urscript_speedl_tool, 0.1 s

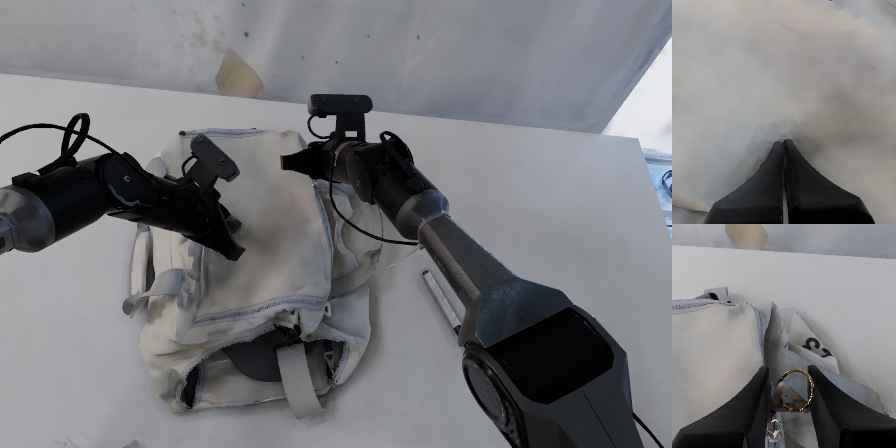R -20 512 456, -32 67 67, 95 22 24, 26. L -156 522 334, 35 87 34, 69 1 -72, 0. Camera 640, 0 84 54, 100 0 0

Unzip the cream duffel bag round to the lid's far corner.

speedl(in_tool([0.041, -0.081, 0.058, 0.11, 0.05, -0.48]), a=5) # right
rq_move(255) # right
speedl(in_tool([-0.003, 0.001, 0.002, -0.02, 0.00, 0.04]), a=5) # left
rq_move(255) # left
